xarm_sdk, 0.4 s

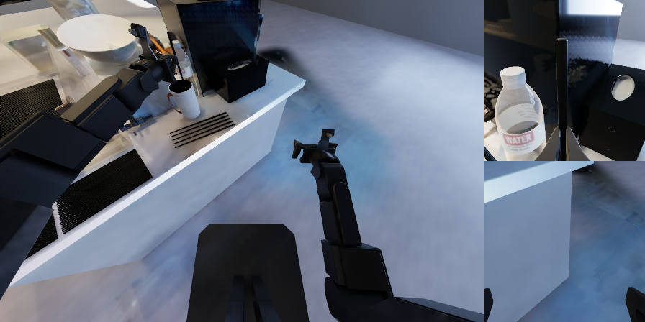R 552 -237 15, 94 0 -35, -1 -100 -1, 99. L 765 266 218, 93 -36 -7, -36 -93 1, 4. Base. Camera 217 27 451, 50 0 -87, 0 -100 0
right.set_servo_cartesian([552.3, -237.1, 14.8, -178.2, -69.5, -2.1])
right.set_gripper_position(845)
left.set_servo_cartesian([765.0, 265.9, 217.9, 173.1, -86.0, -14.2])
left.set_gripper_position(33)
base.move(0.0, 0.0, 0.0)

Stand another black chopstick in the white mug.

right.set_servo_cartesian([552.4, -237.1, 15.0, -178.2, -69.5, -2.1])
left.set_servo_cartesian([764.2, 263.8, 218.4, 173.7, -86.2, -15.4])
left.set_gripper_position(196)
